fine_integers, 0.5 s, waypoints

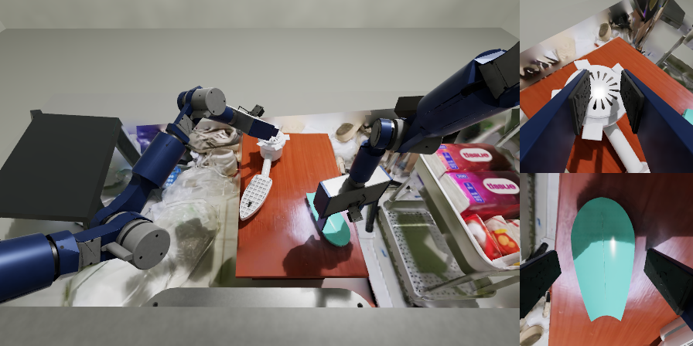R 443 -209 52, 0 0 -100, -31 95 0, 86. L 714 -36 127, 46 -61 -65, -70 -70 16, 29. Base. Camera 120 -2 640, 63 0 -77, 0 -100 1
44285,-20897,5175,-4970,30995,20,8600,71377,-3621,12664,23441,-8677,9770,2883,0,0,0

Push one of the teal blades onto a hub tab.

44527,-20777,4314,-5094,30889,22,8600,71351,-3621,12608,23441,-8684,9773,2934,-17,-15,-4
